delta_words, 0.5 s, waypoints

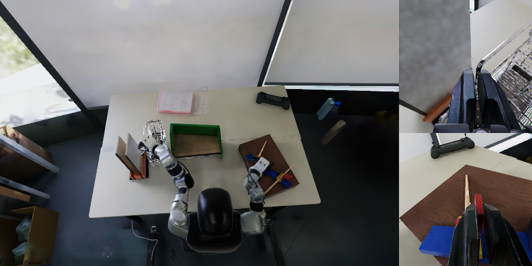R 301 1060 436, 48 29 82, 83 15 -54, 6. L -292 971 479, -71 50 49, 58 3 81, 4. Camera 1175, -2 87 49, 100 2 0

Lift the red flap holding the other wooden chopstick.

R left 10 up 5 away 6 tipnear 13 ccw 3 tipright 19 close 6 L right 1 up 24 away 4 tipaway 3 tipleft 3 close 4
